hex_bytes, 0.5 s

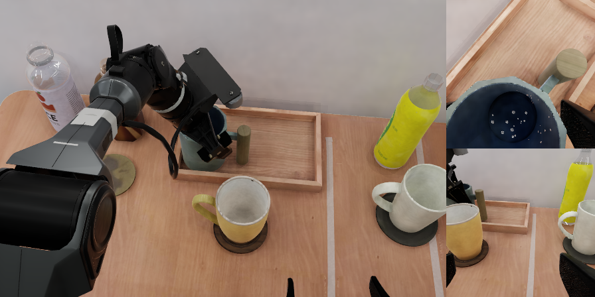R 139 572 155, -1 34 94, 100 -1 1, 100. L -25 623 439, 36 90 23, 53 0 -85, 99. Camera 703, 0 84 54, 100 0 0

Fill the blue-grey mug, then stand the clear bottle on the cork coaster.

8008008008008008000007BE7EB5FF89988C71B000
